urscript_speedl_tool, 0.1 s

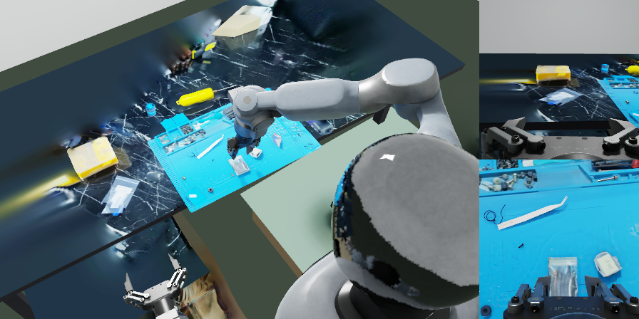R 5 1076 794, -10 97 21, 90 0 43, 43. L -216 1015 428, -42 28 86, 90 -2 44, 103. Camera 1128, 0 81 59, 100 0 0

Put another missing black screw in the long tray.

speedl(in_tool([-0.001, -0.003, 0.003, 0.00, 0.00, 0.00]), a=5) # right
rq_move(148) # right
speedl(in_tool([0.000, 0.000, 0.000, 0.00, 0.00, 0.00]), a=5) # left
rq_move(0) # left
